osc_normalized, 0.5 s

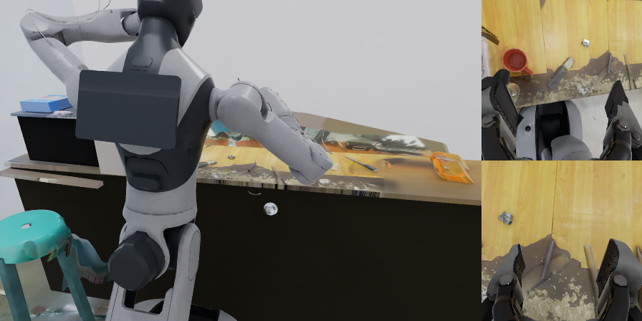R 454 -235 197, 76 12 -64, 10 -99 -6, 80. L 419 168 427, 59 -22 -78, -1 -96 27, 90. Camera -807 -442 554, 90 23 -37, 24 -97 -1

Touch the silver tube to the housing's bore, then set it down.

[-0.039, 0.047, -0.155, 0.060, 0.141, -0.043, 0.15, 0.203, -0.298, -0.266, -0.182, 0.265, 0.127, -0.26]
